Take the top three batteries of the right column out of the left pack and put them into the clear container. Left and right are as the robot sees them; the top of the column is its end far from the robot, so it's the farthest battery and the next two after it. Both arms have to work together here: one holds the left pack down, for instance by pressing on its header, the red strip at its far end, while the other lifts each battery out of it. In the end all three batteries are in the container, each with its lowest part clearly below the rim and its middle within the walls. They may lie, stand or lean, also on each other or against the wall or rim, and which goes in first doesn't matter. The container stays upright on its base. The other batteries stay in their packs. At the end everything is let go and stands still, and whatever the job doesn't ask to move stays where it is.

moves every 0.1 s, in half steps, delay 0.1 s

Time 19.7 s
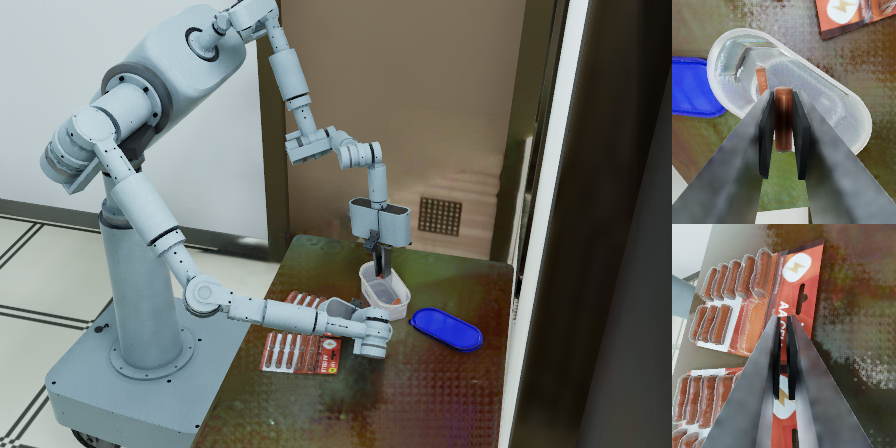C534 R502817606474569567588546487004e438743542 L531801634509598484421517559013e496756723

L498554501
L496572501
L496560501
L497540503
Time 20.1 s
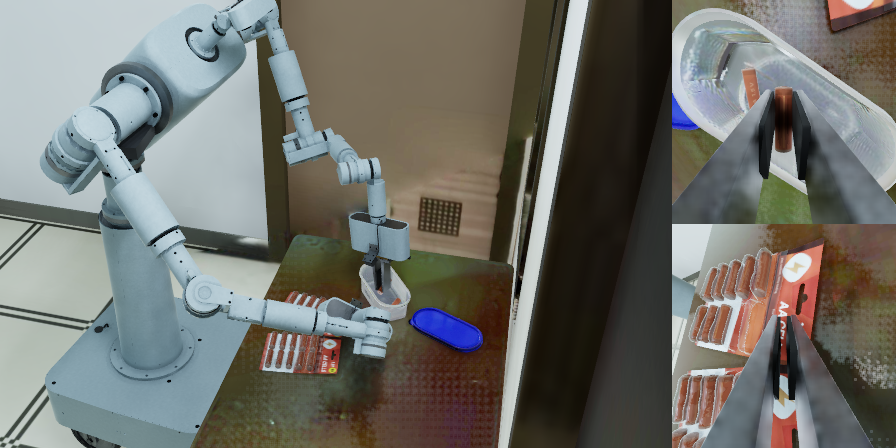C534 R502817606474569567588546487004e438743542 L531814634508598484421516559013e494758725

L499526503502500499514
L501520502502500499506e486506497
L500510500e488506496
L497502499
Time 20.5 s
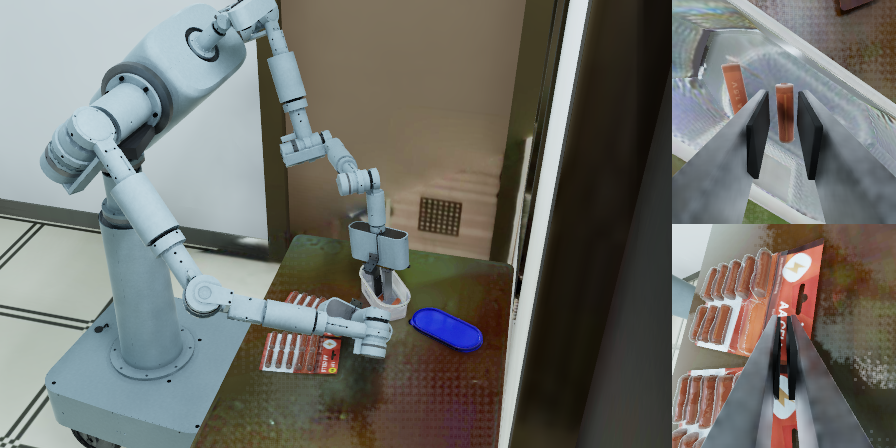C534 R502817606474569567588546487004e438743542 L531818634509598485421516559020e492759725

hold
hold
L498484501
L498468501
L499432496
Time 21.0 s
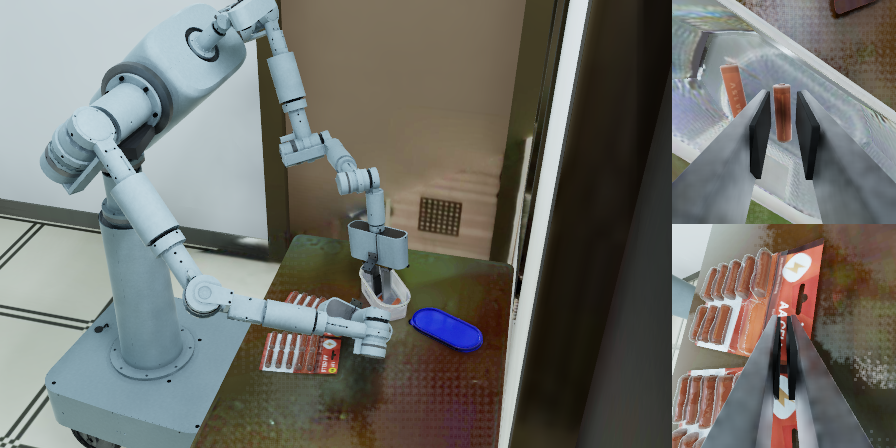C534 R502817606474569567588546487004e438743542 L530815635509599486421516559019e492759724

L496402495499498503500
L449432472493490511500
L402472448489482517500
L381494442488480519500
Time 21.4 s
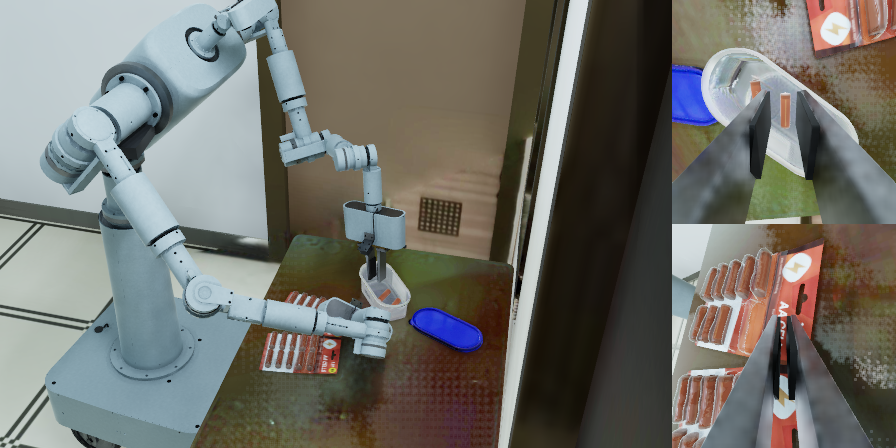C534 R502817606474569567588546487004e438743542 L520801629503598482416512552019e490757719

L379502442489478521500
L380506446489480521500e470512494
L387506448488482519500
L408514459492488514500
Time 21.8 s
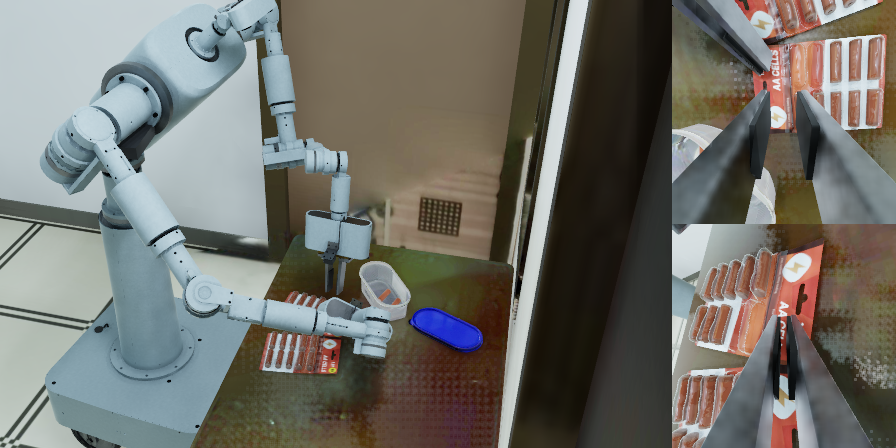C534 R502817606474569567588546487004e438743542 L493802616491596472407502536019e480760716

L426522467496492508500
L454518479
L475516490
L490520495
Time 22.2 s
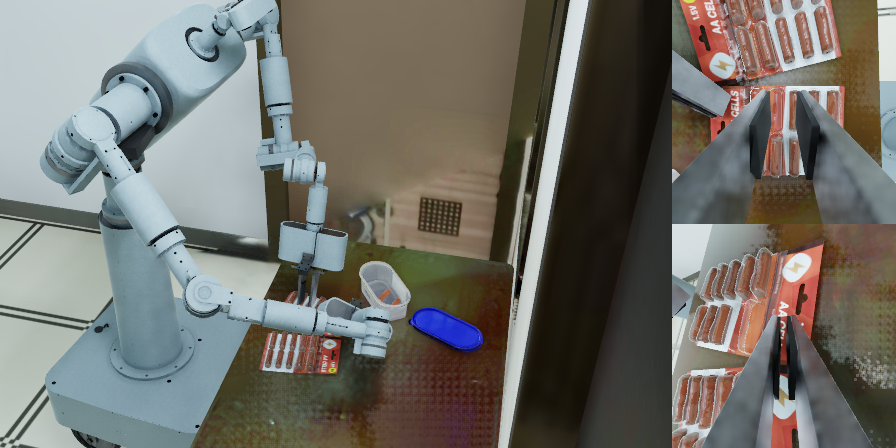C534 R502817606474569567588546487004e438743542 L483806612489595470406500533019e478762716

L498528501
L496528501
L497528503
L495524504e479510501
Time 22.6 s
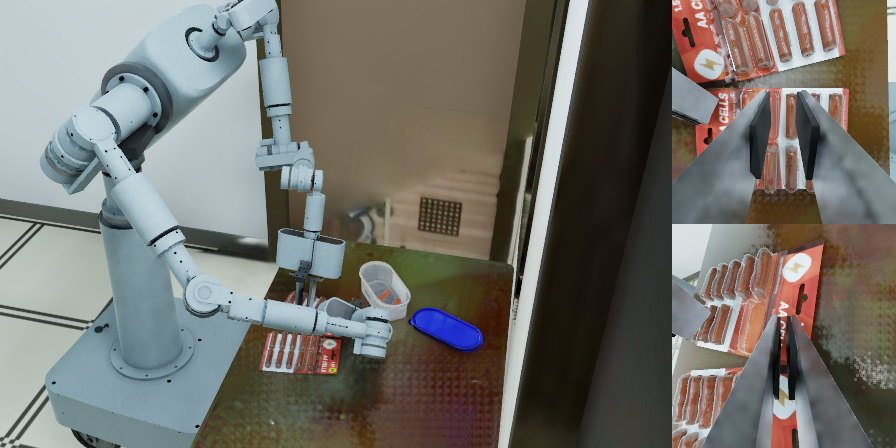C534 R502817606474569567588546487004e438743542 L483811611489595470406500533019e476763717

L494520502e475510501
L496512499
L498504501
hold
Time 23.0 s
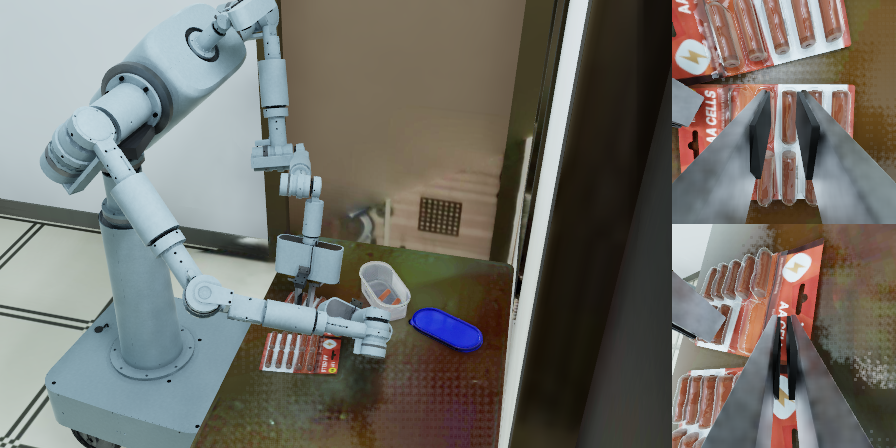C534 R502817606474569567588546487004e438743542 L482814612489595471406500533019e474764717

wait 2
L498506501
L494512502
L497514503
L499514503
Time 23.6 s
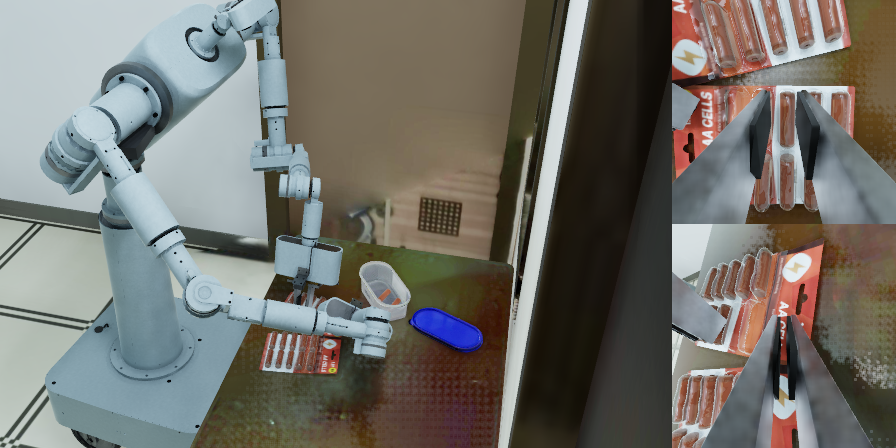C534 R502817606474569567588546487004e438743542 L481815612489595470406500533019e473765718

L500514500
L500512500
L500506500
hold
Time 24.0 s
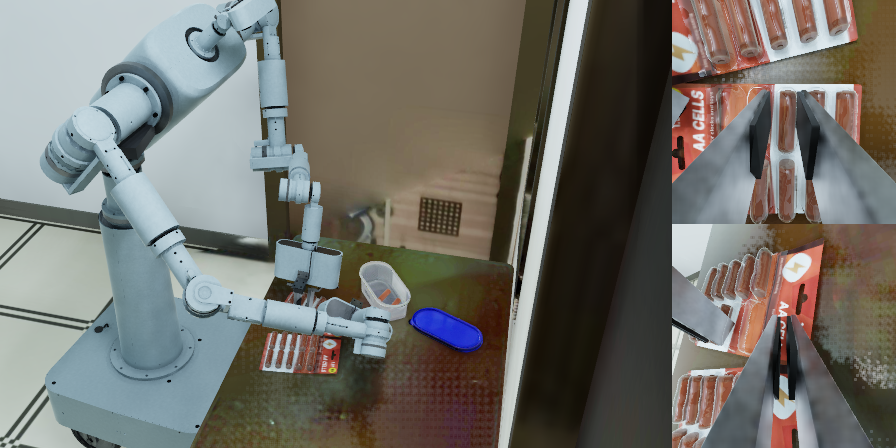C534 R502817606474569567588546487004e438743542 L481818612489595470406499533019e473765718

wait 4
L501502502
hold
L498500501500500500493
L494502502500500500493
L496502501500500500492
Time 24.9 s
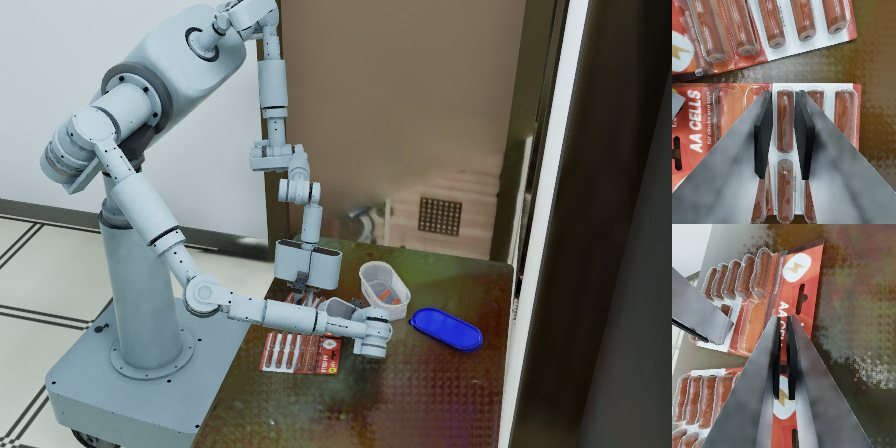C534 R502817606474569567588546487004e438743542 L481818612489595470406499533015e473765718

L500500500500500500493
L500500500500500500495
L500500500500500500495
L499502503500500500495
L499490498
L501478491
L502468493
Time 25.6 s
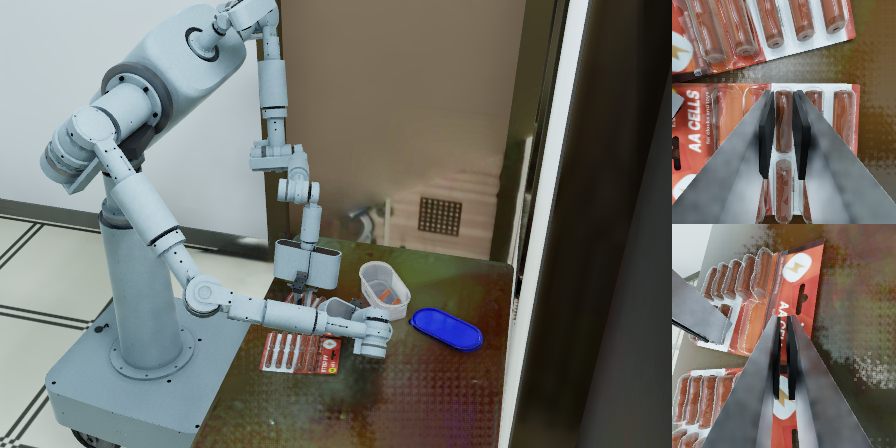C534 R502817606474569567588546487004e438743542 L481817612489595471406499533013e473765718

L499460498
L517444513499502498490
L536432529
L568446547500506489490
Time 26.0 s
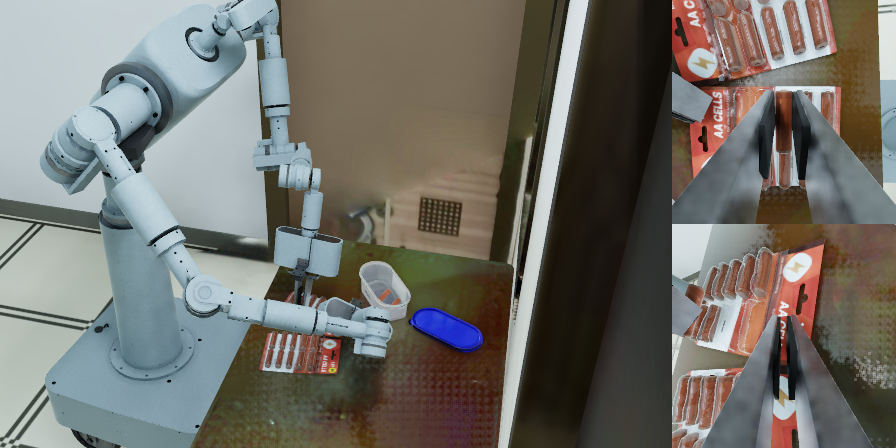C534 R502817606474569567588546487004e438743542 L484805615489595471406500534013e478763718

L593464562501512480490
L604484568502516476490e539506543
L608496569504516475490e530510547
L604498568504514477490
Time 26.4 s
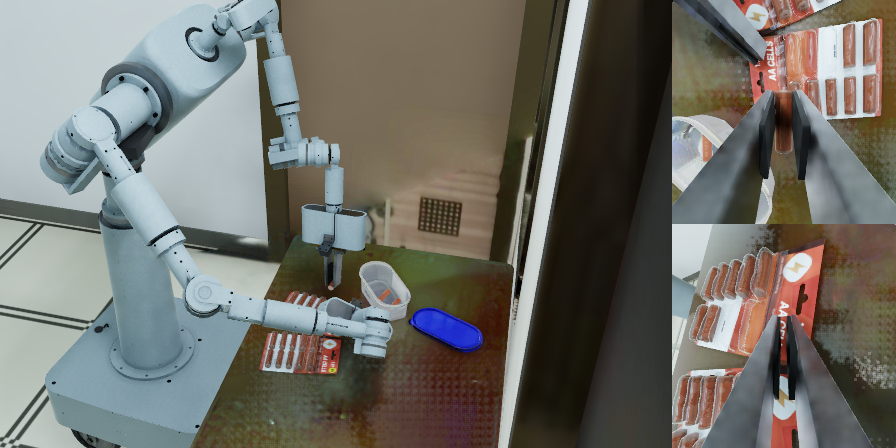C534 R502817606474569567588546487004e438743542 L508800631504596474413516547013e488763728

L602500569502514476490
L585500556501512480490e514512544
L568502545503510484490e495514527
L540500528501506491490
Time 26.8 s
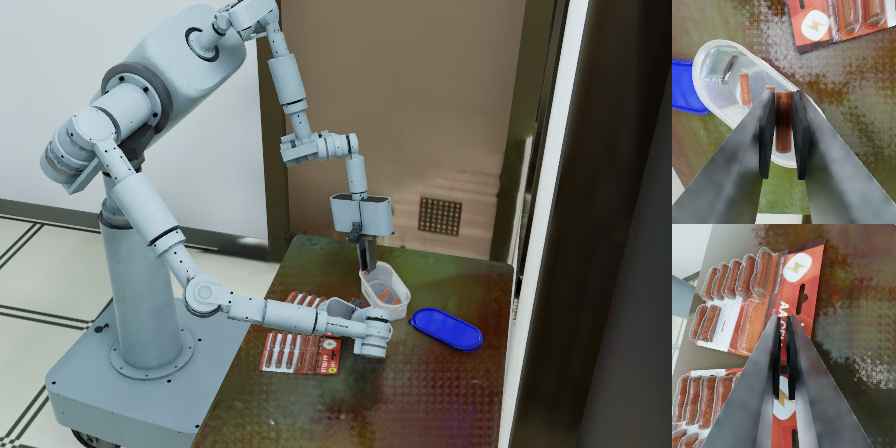C534 R502817606474569567588546487004e438743542 L524800640514595474420527554013e492764736

L522500520501504496490
L512500509
L503502503e486506492
Le486506490
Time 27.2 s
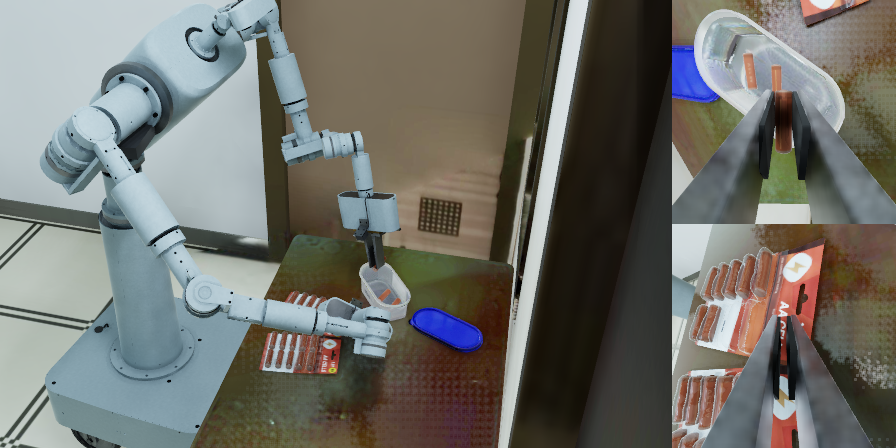C534 R502817606474569567588546487004e438743542 L528800643517595474422529555013e492765738

hold
hold
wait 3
L498514501
L500530500
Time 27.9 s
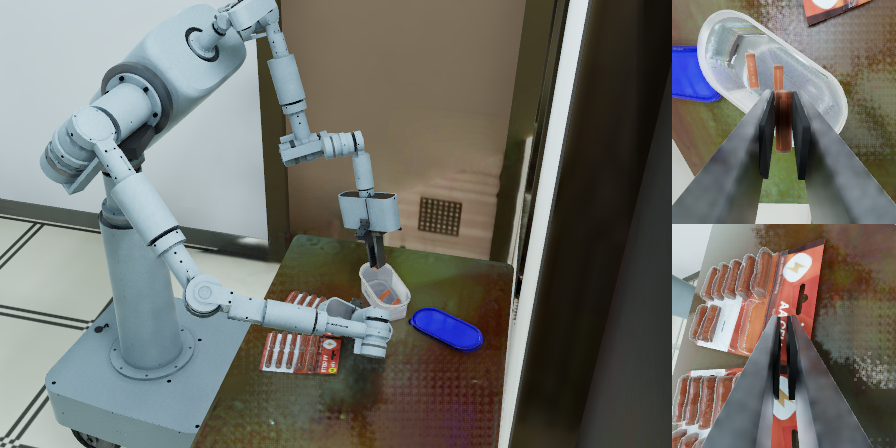C534 R502817606474569567588546487004e438743542 L528800643516595473422529555013e490767738

L498554501
L496572501e466522511
L495560504e465518504
L494542502
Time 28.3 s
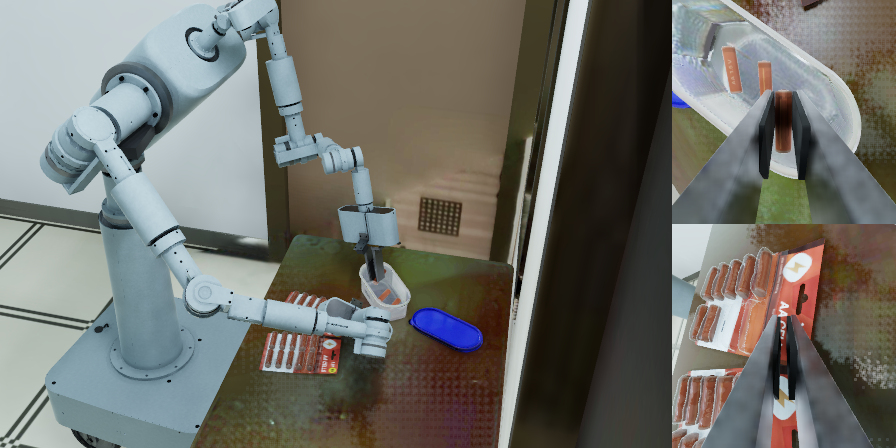C534 R502817606474569567588546487004e438743542 L527814643516595474422528555013e486769740

L498526501502500499514
L501518502502500499506
L500510500
hold
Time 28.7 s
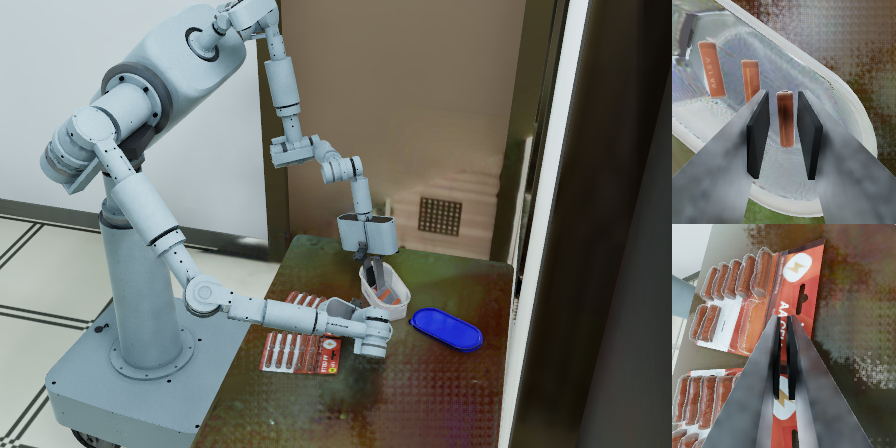C534 R502817606474569567588546487004e438743542 L527817643517595474422529555020e484770740

hold
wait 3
R499488498 L500480500
R499474498 L500462500
R499440498 L501422502
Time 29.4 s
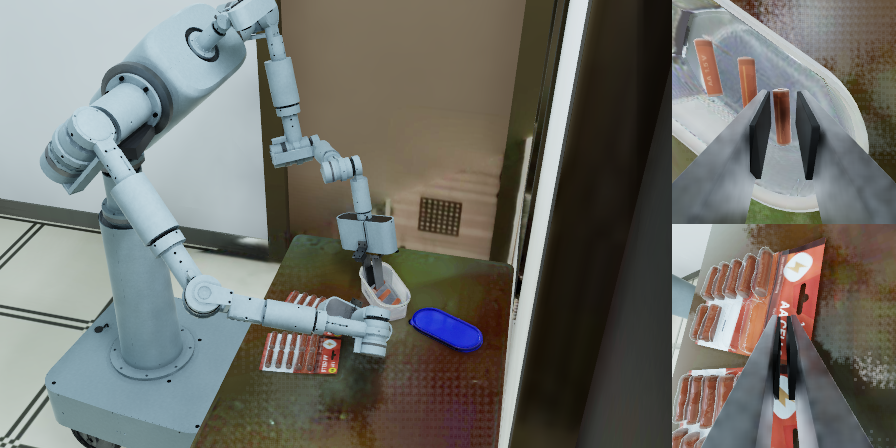C534 R501816605474570567588546486004e438743540 L527814644517595475422528555019e485770740

R502410499 L504382505
R491402480499500498515 L517402551498500501535
R477402460499500498515 L530432600497500499535
R458434432500500500540 L532460603499498498540
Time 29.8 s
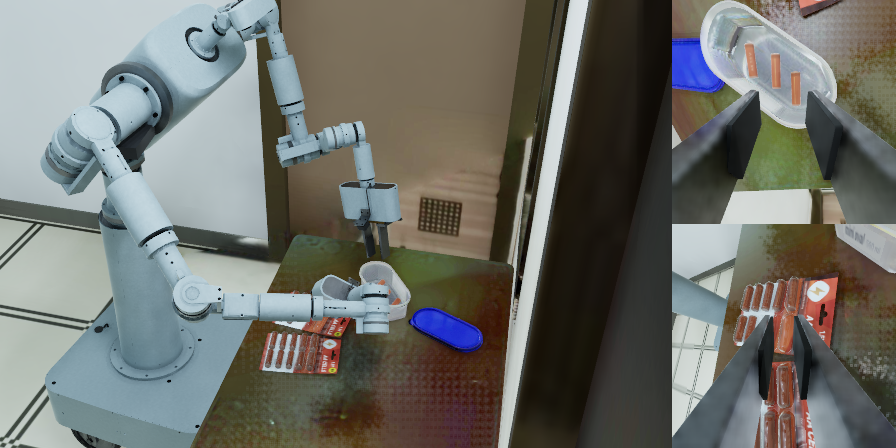C534 R498796602473570566588546487019e433739532 L531793655517595474422529555054e489768741

R444468410500500500538 L527474590500498500526
R450482421500500500540 L516486562500500500519e491512529
R460486436500502500524 L511492536500500500510e484510510
R474490458500502500516 L503496514
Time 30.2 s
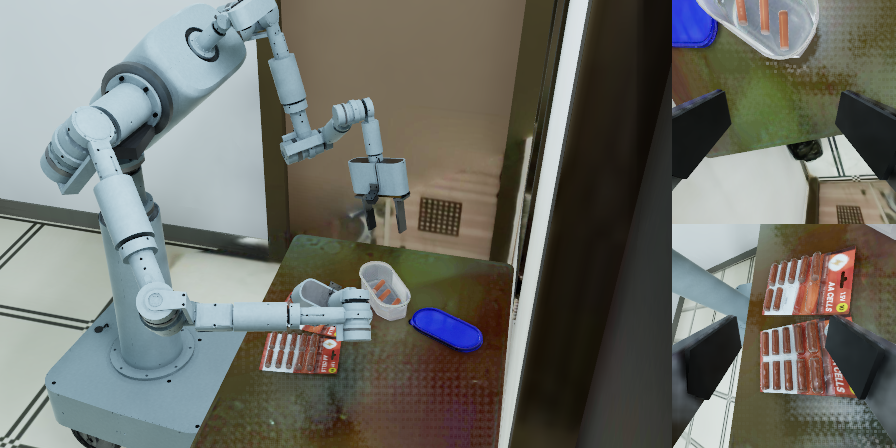C534 R488790586473570567588546487078e424735521 L534790669517595474422529555088e490769749

R485494476500500500509
R494498489
Le492504496
Le492504496
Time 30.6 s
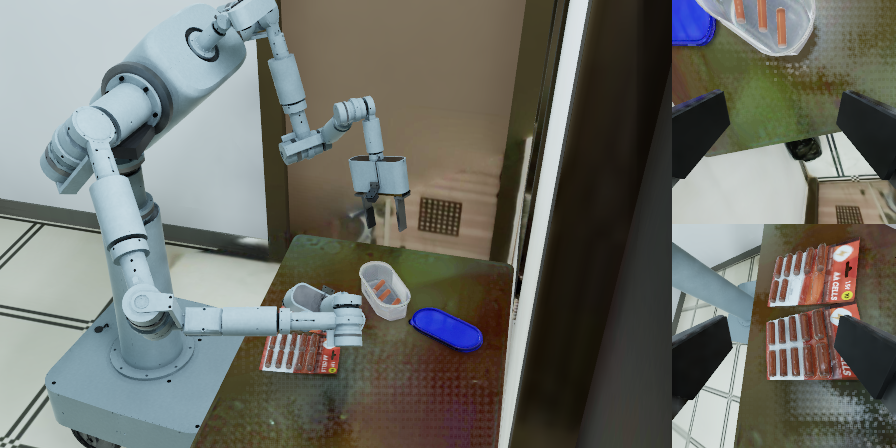C534 R486789583473570567588546487087e421734518 L535790670517595474422529555088e490770749

hold
hold
hold
hold
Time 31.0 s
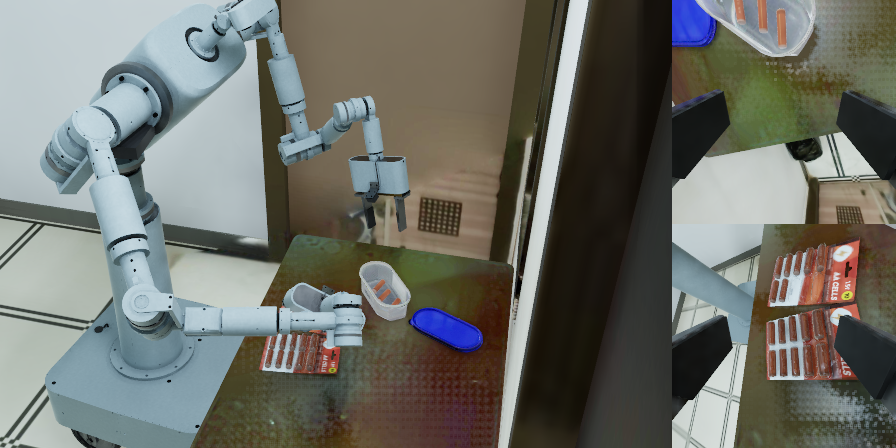C534 R486789583473570567588546487087e421734518 L535790669517595474422529555088e489770749

hold
hold
hold
hold
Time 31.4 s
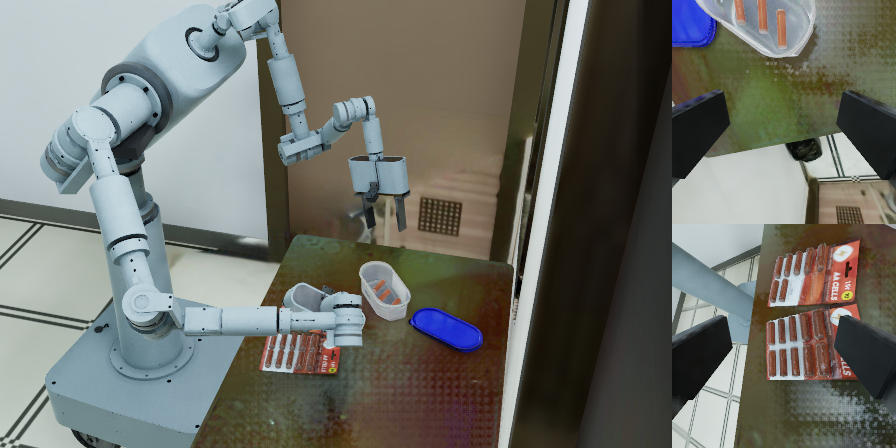C534 R486789583473570567588546487087e421734518 L535790669517595474422529555088e489770749

hold
hold
hold
hold
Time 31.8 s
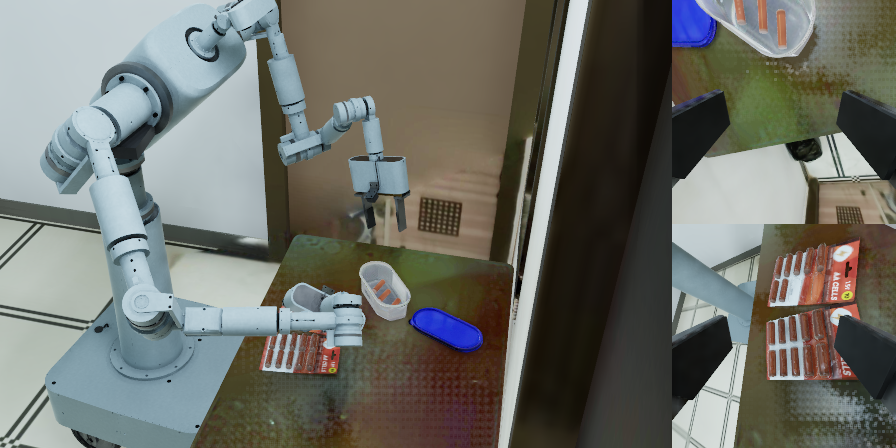C534 R486789583473570567588546487087e421734518 L535790669517595474422529555088e489770749

done
